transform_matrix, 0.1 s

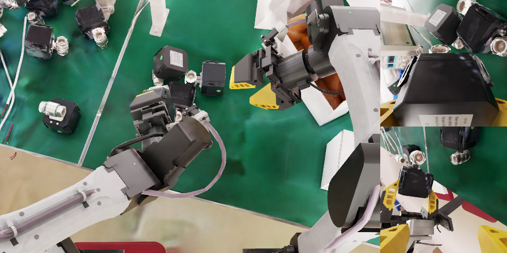R 313 -116 211, -3 73 -69, -17 -68 -71, 60. L 288 55 156, 82 9 -56, -51 -31 -80, 66. Camera -11 4 864, 36 -2 -93, -1 -100 2
right matrix: 0.985 -0.166 -0.034 0.313 -0.090 -0.682 0.726 -0.116 -0.144 -0.712 -0.687 0.211; gripper: 0.060
left matrix: 0.244 -0.513 0.823 0.288 -0.947 -0.308 0.089 0.055 0.208 -0.802 -0.561 0.156; gripper: 0.066

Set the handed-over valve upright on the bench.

right matrix: 0.941 -0.331 -0.075 0.310 -0.153 -0.610 0.778 -0.092 -0.303 -0.720 -0.624 0.197; gripper: 0.059
left matrix: 0.094 -0.390 0.916 0.262 -0.897 -0.432 -0.092 0.033 0.432 -0.813 -0.390 0.162; gripper: 0.050
